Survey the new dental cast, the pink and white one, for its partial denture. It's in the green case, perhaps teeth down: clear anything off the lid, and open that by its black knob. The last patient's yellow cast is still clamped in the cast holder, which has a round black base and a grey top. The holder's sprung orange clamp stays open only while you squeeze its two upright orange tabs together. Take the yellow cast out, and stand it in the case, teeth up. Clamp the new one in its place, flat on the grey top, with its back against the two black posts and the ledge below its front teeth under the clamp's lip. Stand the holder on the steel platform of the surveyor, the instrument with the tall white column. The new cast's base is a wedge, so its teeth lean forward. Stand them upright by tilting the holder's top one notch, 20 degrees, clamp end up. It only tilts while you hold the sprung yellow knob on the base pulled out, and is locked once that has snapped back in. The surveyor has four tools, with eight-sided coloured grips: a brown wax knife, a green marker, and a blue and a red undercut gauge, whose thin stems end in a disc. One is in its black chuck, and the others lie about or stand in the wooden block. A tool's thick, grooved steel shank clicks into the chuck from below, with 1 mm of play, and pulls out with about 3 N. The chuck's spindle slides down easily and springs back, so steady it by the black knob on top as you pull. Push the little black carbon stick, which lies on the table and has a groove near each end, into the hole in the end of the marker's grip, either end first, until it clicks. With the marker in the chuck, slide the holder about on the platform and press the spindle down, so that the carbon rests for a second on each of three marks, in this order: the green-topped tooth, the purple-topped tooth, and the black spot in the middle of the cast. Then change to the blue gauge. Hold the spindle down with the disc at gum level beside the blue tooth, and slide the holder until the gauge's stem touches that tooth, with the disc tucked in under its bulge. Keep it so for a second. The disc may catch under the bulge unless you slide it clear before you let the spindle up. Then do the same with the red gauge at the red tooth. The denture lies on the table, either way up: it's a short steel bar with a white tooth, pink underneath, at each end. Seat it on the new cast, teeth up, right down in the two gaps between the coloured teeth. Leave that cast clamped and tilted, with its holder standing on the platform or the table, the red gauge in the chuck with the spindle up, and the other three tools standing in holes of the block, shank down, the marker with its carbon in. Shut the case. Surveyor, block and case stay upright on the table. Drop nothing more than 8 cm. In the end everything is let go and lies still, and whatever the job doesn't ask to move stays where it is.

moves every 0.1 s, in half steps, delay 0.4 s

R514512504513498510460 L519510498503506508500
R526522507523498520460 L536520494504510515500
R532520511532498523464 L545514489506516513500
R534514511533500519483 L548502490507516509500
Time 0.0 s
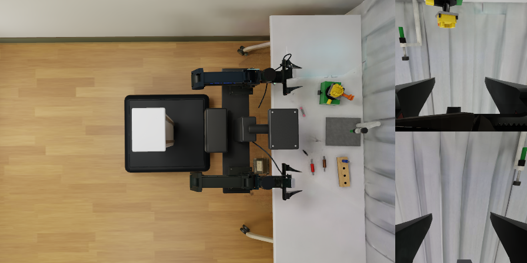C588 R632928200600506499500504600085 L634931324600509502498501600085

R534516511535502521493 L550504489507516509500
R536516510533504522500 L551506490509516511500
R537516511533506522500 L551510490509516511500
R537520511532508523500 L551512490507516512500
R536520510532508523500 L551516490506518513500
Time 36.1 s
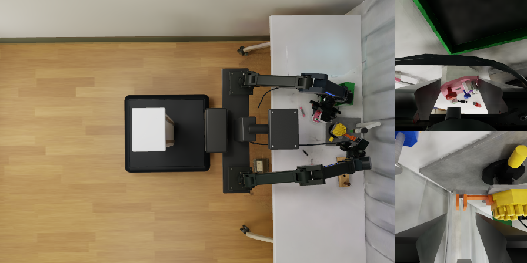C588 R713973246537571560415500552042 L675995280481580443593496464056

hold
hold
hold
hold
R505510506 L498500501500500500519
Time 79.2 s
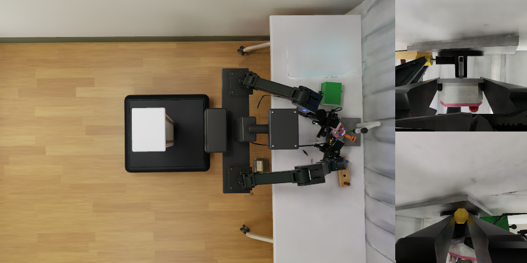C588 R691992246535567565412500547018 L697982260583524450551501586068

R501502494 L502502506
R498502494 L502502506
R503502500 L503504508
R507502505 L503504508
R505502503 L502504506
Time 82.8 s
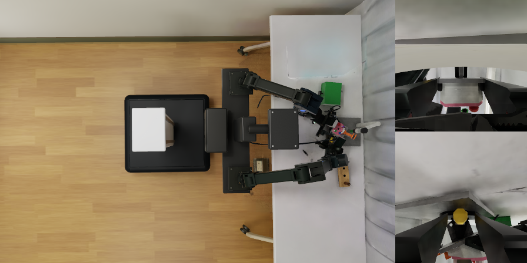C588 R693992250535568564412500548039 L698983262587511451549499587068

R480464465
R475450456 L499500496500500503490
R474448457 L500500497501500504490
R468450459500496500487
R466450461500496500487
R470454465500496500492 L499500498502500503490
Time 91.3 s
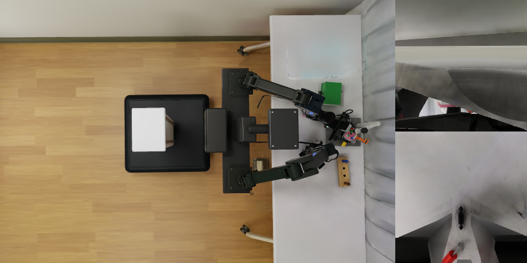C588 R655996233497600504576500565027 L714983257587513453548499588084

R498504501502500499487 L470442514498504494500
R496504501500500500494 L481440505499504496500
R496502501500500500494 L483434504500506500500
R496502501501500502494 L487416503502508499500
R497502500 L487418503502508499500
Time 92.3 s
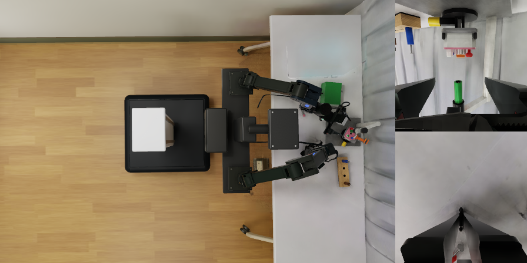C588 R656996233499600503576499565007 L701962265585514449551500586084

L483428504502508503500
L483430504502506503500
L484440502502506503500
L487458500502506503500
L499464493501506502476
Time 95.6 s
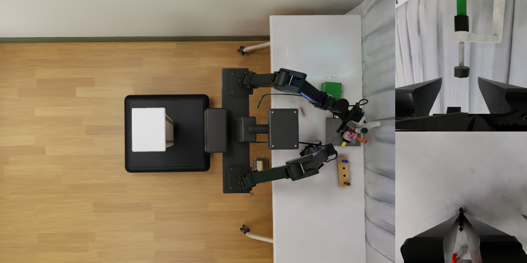C588 R654995233495600504576501565007 L702924262580516443558500581060

R514468502499498493494 L512510493
R514470502 L512510493
R513470500 L512510493
R514474502 L511510494
R514478502 L508510497500498503460
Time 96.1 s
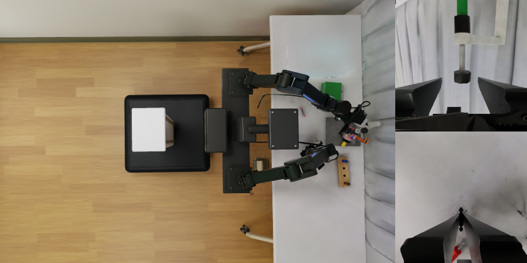C588 R654991233495600504576501565007 L704925260580517442558500581060

R514482502 L504508499501498502460
R514484502 L503508500501500502470
R516484500498500494493 L500508497498500501487
R516484500499500493494 L500508497498500501487
R512488498 L500506497500500500487
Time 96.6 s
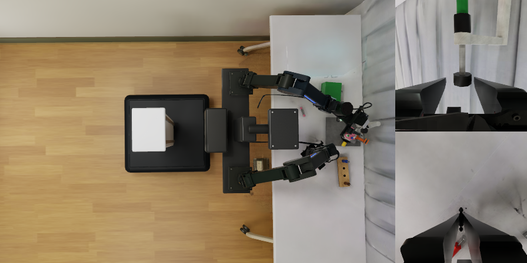C588 R653989233495600504575501566007 L706925259580517443558500581038

R506494498 L500506497
hold
hold
hold
hold
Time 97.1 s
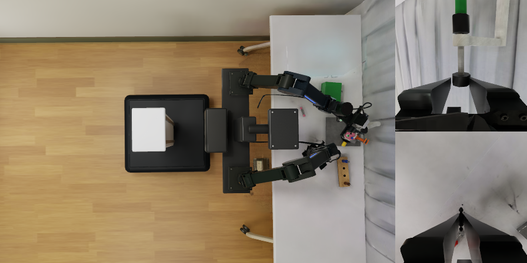C588 R655987233498600504575499566007 L707926259581517443558500582030

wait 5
R511496507504490489493 L500496500
R523490513507480477494 L500494500
R533486519508474468493 L500492500
R536486523508470465493 L500490500
R535488521508470465494 L500490500
R536486520507472464494 L500492500
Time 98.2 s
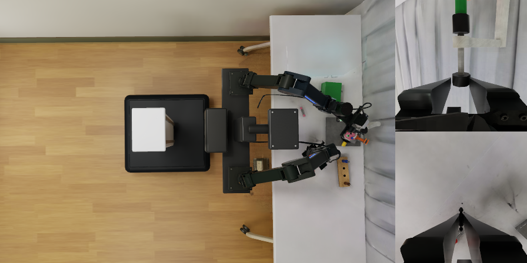C588 R656987233502600505573496568007 L707926259581517443558499582030

R537486521507472464493 L500492500
R538484526506472462493 L500492500
R538482526504472461494 L498494501
R538480526502472460493
R538480526502472460493
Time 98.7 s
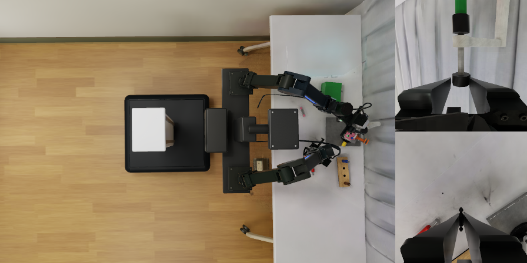C588 R662984236525596513554475580007 L707926259581517443558499582030

R540480524500472459494
R540478524500474459493
R538476526499476457493
R537478527499476457493
R536480525496476457493
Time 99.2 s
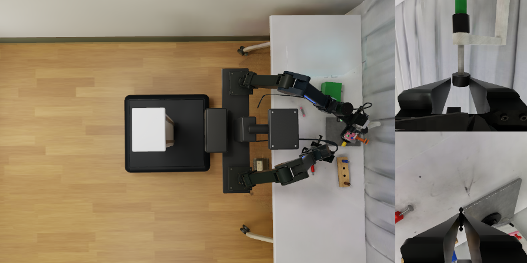C588 R669982240547586521528462588007 L707925259581517443558500582030

R537478524495478455493
R536476525495478455493
R536476525495480455493
R536474525494482454493
R533474525492484455493
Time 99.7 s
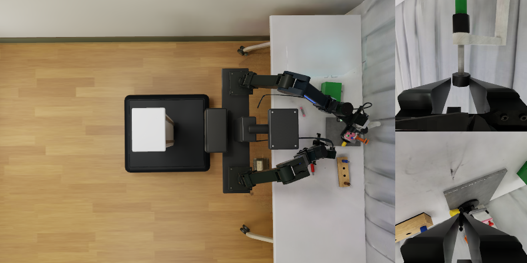C588 R676979244567568530500460592007 L707925259581517443557500582030

R532474523491484453493
R532474523491486453493
R533470525491486453493
R533468525491488451493
R530470525491488451493
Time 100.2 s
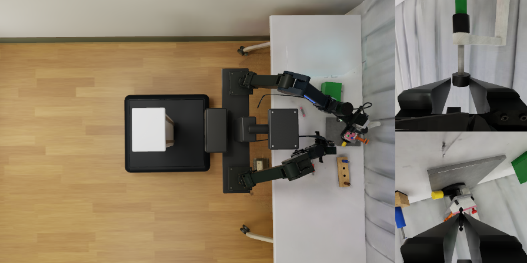C588 R683976248581547536477469592007 L706925259581517443557500582030

R534470527490490452493
R538468528489492455493
R539474530493494465493
R536486525497496480493
R530492522498496488493
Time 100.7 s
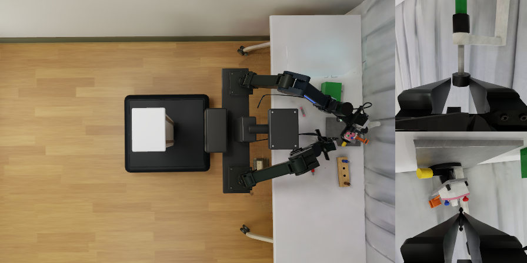C588 R691973252589521540462487592007 L706925259581517443557500582030

R515498516498498494493
R511502514
R513502513
R513502513
R511504514
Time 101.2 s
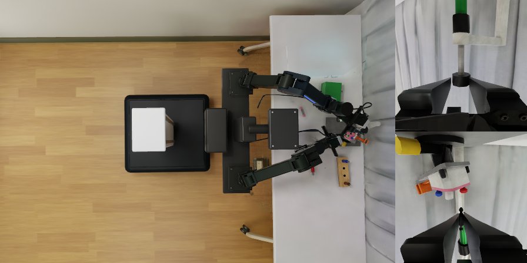C588 R700969256591504541459498591007 L706925259581517443557500582030

R510506513
R510504513
R511504514
R506504511
R499504508
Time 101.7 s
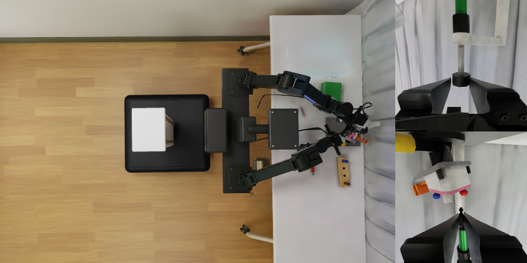C588 R704969258591504540460499591007 L706925259581517443557500582030

R498504507
R498502507
R498502507
R498502507
R498500507
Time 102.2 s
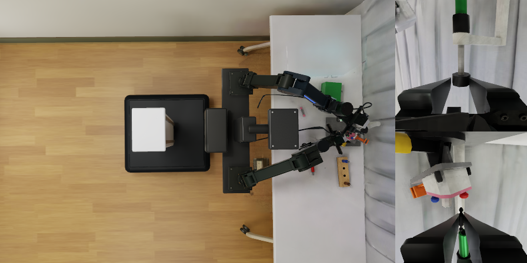C588 R706969259591505540460499592007 L706925259581517443557500582030

R497498505
R498498504
hold
hold
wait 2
R500496500
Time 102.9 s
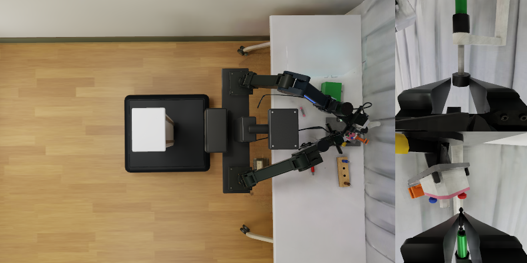C588 R706969260591504541459499591007 L706925259581517443557500582030

R499492498
R499488498
R500484500
R500486500
R499490498
R499494498
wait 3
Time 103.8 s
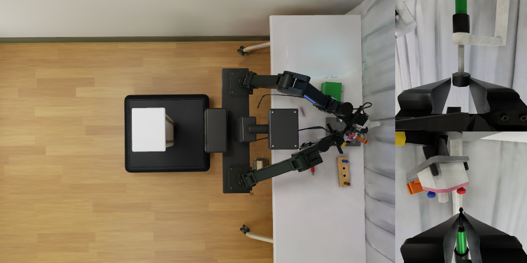C588 R706967260591504542458499591007 L706925259581517443557500582030

hold
hold
hold
hold
R502494499
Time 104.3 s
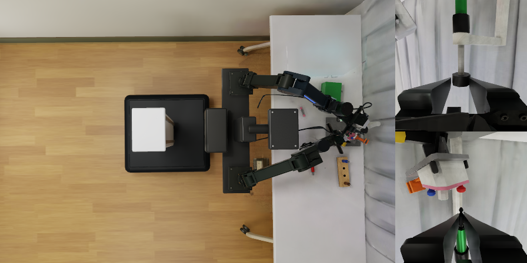C588 R706966260591504542458499591007 L706925259581517443557500582030

R500490500
R500488500
R502488499
R502486499
R502480499
R502482499
R503484500
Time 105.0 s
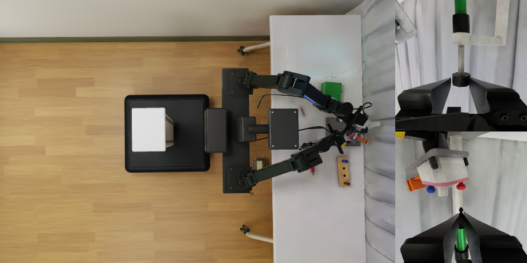C588 R705965260591505542458499591007 L706925259581517443557500582030

R502492499
R502492499
R502492499
R502492499
R502492499
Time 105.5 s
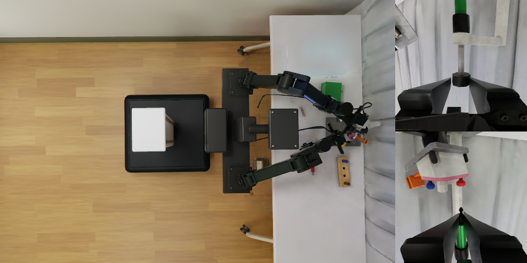C588 R705964260591506542458499591007 L706925259581517443557500582030

R502492499
R502492499
R500492500
R500492500
R501492502
R503492500
R501496502 L502500499500500500531
R501500502 L502500499500500500531
R502500499500500497520 L504504505501498502523
R503500500502500499520 L508512517502492506505
R501504502500500500514 L508512517502492506500
R500512500 L506508511502494503500
R497526500497500510500 L504502505
R497528500496500511500 L502502503
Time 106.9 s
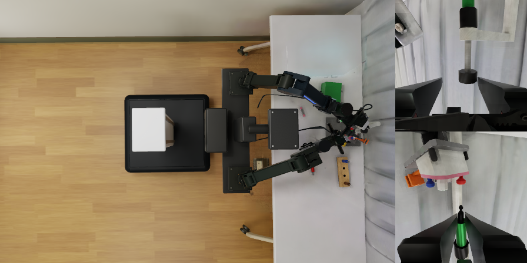C588 R705963260591503542458499591018 L706924257579515440560500580060

R499524498496500508500
R497518500
R497512500
R487506487498492504500 L478496520
R476502473498486504500 L457492542
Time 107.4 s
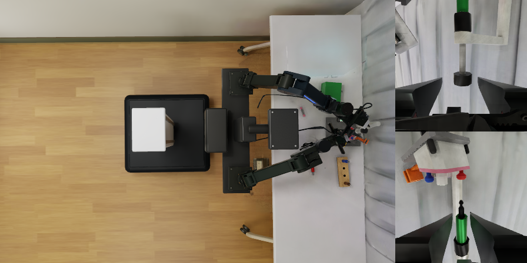C588 R706962260591502542458499591026 L706925258580517443558500581060

R474492464498482501500 L447484552
R483484478499486496500 L463484534
R477482480499484496500 L464508526
R469482474499480498500 L455530531
R471478467499480498500 L456532535499500498500
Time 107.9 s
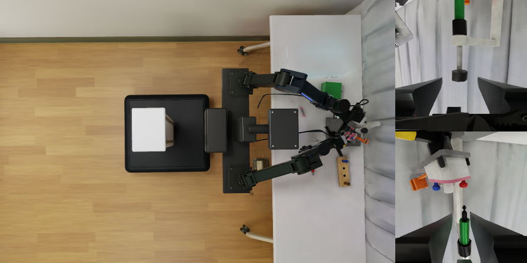C588 R703965256588507546454499589026 L701924264581519444557501582060

R484462477496484498530 L476540514498498494525
R491448492494486499530 L493554498498498494525
R495440497496488501518 L498570491499496496514
R496464495497492502500 L499548493
R499466498498494504500 L501544492496496495500
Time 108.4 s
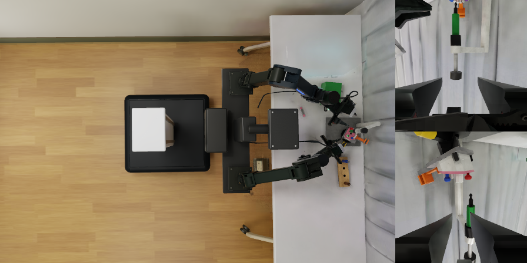C588 R697962248582508556443499582032 L692929273581518445556501583065

R503456500497494505500 L501556492496496495500
R506438501495494504500 L498576491
R504456499496496501500 L498548494498498497500
R504460499497496502500 L499544493496496495500
R504452499495494504500 L503556490496496495500
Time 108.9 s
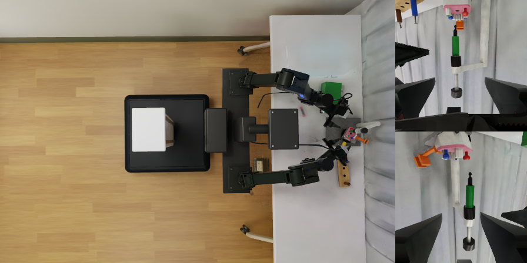C588 R696952247578511562438499578056 L693943272583516447554500584084

R507434499496494501500 L501574489499496498500
R506452501 L499548493
R505460509497494502500 L508540488498498497500
R505450516498494504500 L519550482496498495500
R505442516 L516556482
